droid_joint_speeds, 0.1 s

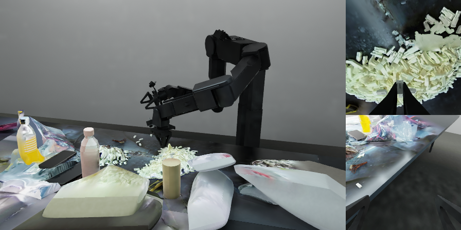R joints 3 6 -1 -112 -5 -1 43, 437 -236 126, 92 -2 -39, -1 -100 2, 99. L joints 73 -39 -97 71 71 -31 -67, 491 240 81, -2 0 -100, -93 -38 2, 8. Camera 1005 1739 811, -33 -88 -34, -94 35 0

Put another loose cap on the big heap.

[0.00, 0.00, 0.00, 0.00, 0.00, 0.00, 0.00, 0.01, -0.21, -0.08, 0.23, -0.22, -0.18, -0.16, 0.17, 0.95]
